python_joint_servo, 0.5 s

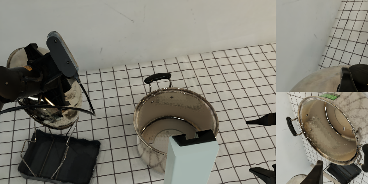R joints 25 16 -33 5 65 111, 109 -234 240, 64 36 -68, -75 11 -65, 92. L joints -17 71 -63 -28 35 78, 340 129 306, 65 -47 -59, -76 -34 -56, 36. Camera -178 78 813, 64 -14 -76, -21 -98 0
right.servo_j([0.429, 0.274, -0.581, 0.084, 1.126, 1.940])
right.gripper.move(0.092)
left.servo_j([-0.298, 1.237, -1.100, -0.487, 0.610, 1.362])
left.gripper.move(0.036)

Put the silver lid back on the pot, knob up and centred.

left.servo_j([-0.712, 1.476, -1.018, -0.237, -0.150, 0.552])
left.gripper.move(0.000)
